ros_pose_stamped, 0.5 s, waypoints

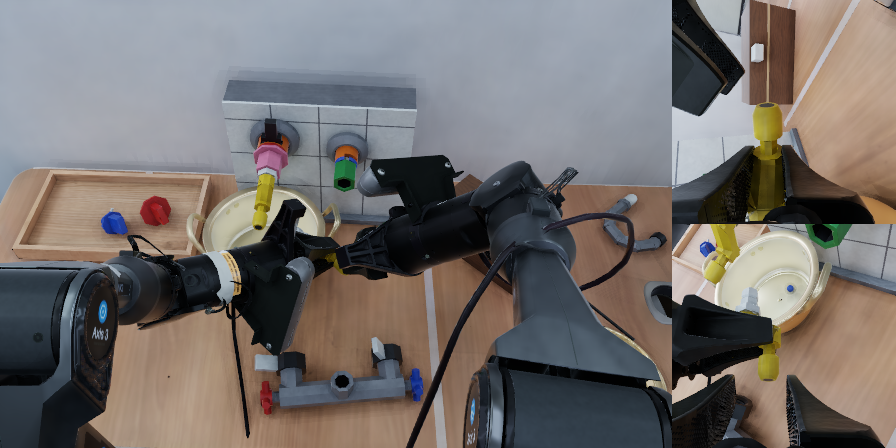R 278 -45 149, 28 59 -75, 52 -76 -40, 35. L 307 -1 116, 56 -72 -40, -33 24 -91, 20. Camera -133 -41 702, 64 4 -77, 6 -100 0
right_pose: {position: {x: 0.2784, y: -0.0452, z: 0.1488}, orientation: {x: -0.911, y: -0.219, z: -0.220, w: 0.272}}
right_gripper: {position: 0.0352}
left_pose: {position: {x: 0.3073, y: -0.0008, z: 0.1156}, orientation: {x: -0.315, y: 0.774, z: -0.529, w: 0.149}}
left_gripper: {position: 0.0198}

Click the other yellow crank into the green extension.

right_pose: {position: {x: 0.2918, y: -0.0244, z: 0.1179}, orientation: {x: -0.909, y: -0.221, z: -0.226, w: 0.271}}
right_gripper: {position: 0.0359}
left_pose: {position: {x: 0.3074, y: -0.0012, z: 0.1156}, orientation: {x: -0.318, y: 0.772, z: -0.530, w: 0.146}}
left_gripper: {position: 0.0000}
